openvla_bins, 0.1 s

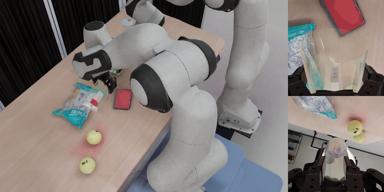R -127 -127 1279, -53 83 -17, 85 52 -7, 27. L -178 -38 1235, -1 63 78, 83 43 -34, 72. Camera 1135, 0 -60 -80

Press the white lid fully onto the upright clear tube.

132 122 134 139 137 124 81 128 128 128 128 128 128 96
